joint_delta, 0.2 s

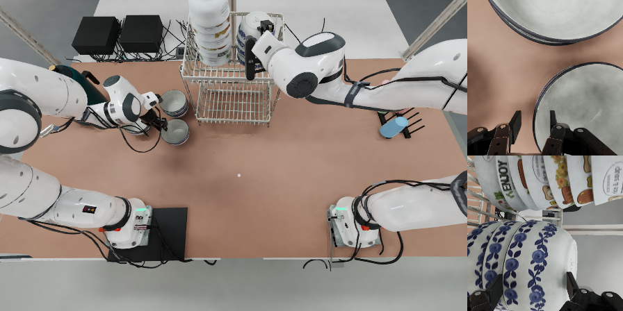R joints 17 0 25 -114 -93 152 15, 578 -75 462, 92 20 -35, 34 6 94, 77. L joints -9 8 -4 -147 -21 154 15, 437 419 66, -3 -17 -99, -16 -97 17, 40. Camera -55 18 936, 36 1 -93, -1 -100 -2

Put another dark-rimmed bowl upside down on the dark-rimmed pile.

R501492502488500496507461 L499494500497500498499501
